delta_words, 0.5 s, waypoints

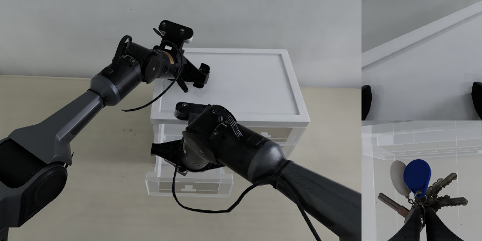R 18 529 299, -11 94 32, 99 14 -8, 4. L 16 473 539, 41 63 66, 85 0 -53, 99. Camera 716, 0 79 61, 100 0 0

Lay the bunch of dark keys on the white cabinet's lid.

R right 20 up 91 away 4 tipaway 8 cw 5 tipleft 10 close 4 L left 5 down 29 near 4 tipnear 3 tipleft 2
